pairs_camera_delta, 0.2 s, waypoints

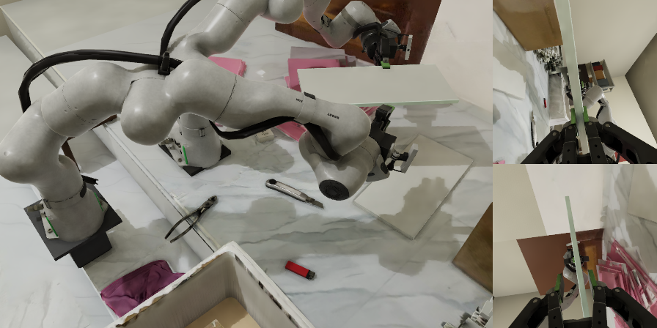R 387 -134 1103, 56 -57 61, -1 73 69, 44. L 445 -308 1289, -5 68 -73, 0 -73 -68, 12. Camera 970, 0 -71 -70

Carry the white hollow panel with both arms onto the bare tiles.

R: position x=+2 y=-4 z=+10 rotation rx=+0.6 ry=+0.4 rz=-0.3 grip=-1 | L: position x=+6 y=+0 z=-8 rotation rx=-0.6 ry=+0.4 rz=+0.4 grip=-12
